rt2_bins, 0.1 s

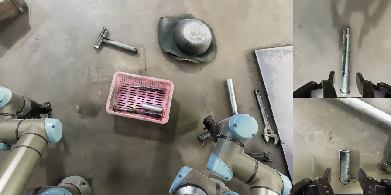R 265 -284 72, 0 0 -100, -86 -50 0, 54. L 338 450 61, 0 0 -100, -40 91 0, 43. Camera 196 -7 973, 24 0 -97, 2 -100 0

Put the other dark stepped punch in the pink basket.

0 128 128 128 128 128 128 100 125 127 124 128 128 127 129
